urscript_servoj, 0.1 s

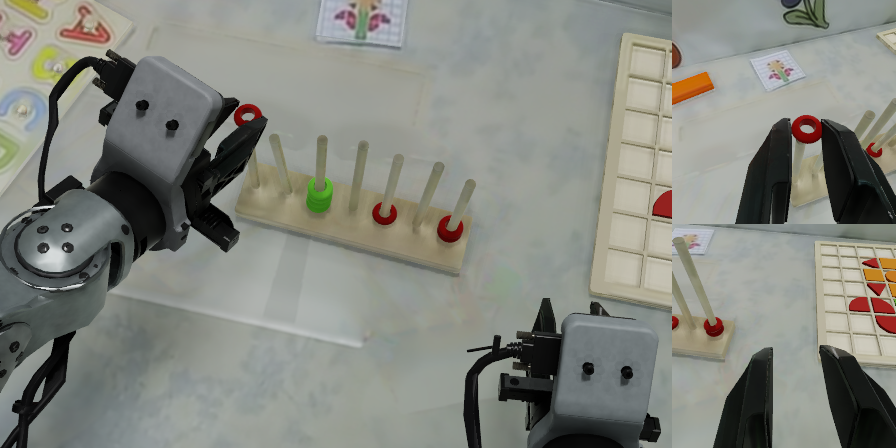R joints -15 -29 13 -33 43 43 -27, 318 -129 88, 90 12 -42, 13 -99 0, 25. L joints -38 34 -6 -20 -44 59 9, 382 106 131, 84 -34 -42, -38 -92 -2, 17. Camera 117 -24 711, 34 9 -94, 24 -97 0
servoj([-0.2615, -0.5021, 0.2221, -0.5811, 0.7431, 0.7538, -0.4774]) # right
rq_move(178) # right
servoj([-0.6645, 0.5937, -0.0966, -0.3480, -0.7626, 1.0232, 0.1496]) # left
rq_move(201) # left

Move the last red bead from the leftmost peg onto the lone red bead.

rq_move(179) # right
servoj([-0.7163, 0.4033, -0.1310, -0.3988, -0.7637, 1.1284, 0.4042]) # left
rq_move(221) # left
